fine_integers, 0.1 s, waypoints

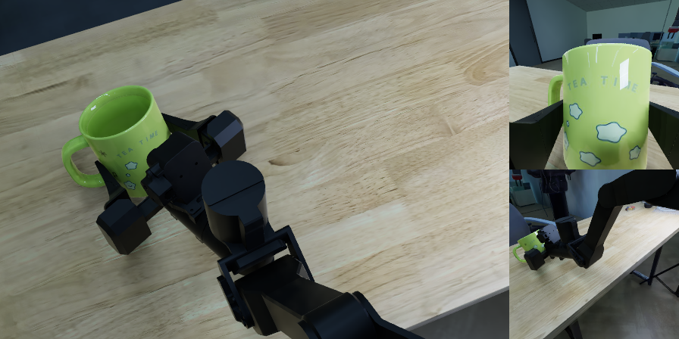R 662 116 53, 91 39 -12, 39 -92 -1, 83. Camera 273 132 721, 41 -17 -89, -38 -92 0
66191,11644,5325,-21287,-4194,-18801,8275

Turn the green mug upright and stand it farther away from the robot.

65113,11229,4324,-21396,-4182,-18696,7993
